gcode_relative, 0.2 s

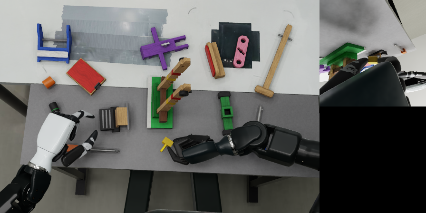R 316 0 65, 32 72 -62, -80 56 23, 17, tips -12 76 196, -5 112 194, -15 81 136, -37 91 130, -58 103 126. L 356 205 120, 33 -89 -32, 88 17 43, 31, tips 17 56 192, 26 140 188, 33 95 136, 54 101 128, 77 112 122. Camera 129 26 1140, 26 1 -96, 3 -100 0

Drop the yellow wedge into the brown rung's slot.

T1 G91 G1 X19.2 Y-20.6 Z22.3 A2.7 B13.8 C-9.2 S0.0
T2 G91 G1 X0.0 Y0.0 Z0.0 A0.0 B0.0 C0.0 S36.8
